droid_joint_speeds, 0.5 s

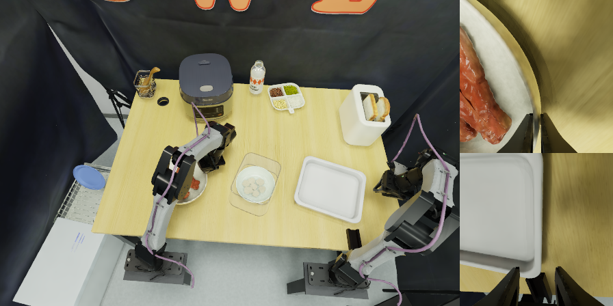R joints -36 104 85 -75 -14 -20, 279 -468 128, 7 24 -97, -27 -93 -25, 29. L joints -27 132 104 -76 -12 -54, 358 176 38, -12 29 -95, 42 -85 -31, 6. Camera -100 49 1009, 49 3 -87, 7 -100 0

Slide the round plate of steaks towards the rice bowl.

[0.02, 0.01, -0.09, 0.11, 0.00, 0.02, 0.56, 0.00, 0.00, 0.00, 0.00, 0.00, 0.01, 0.67]
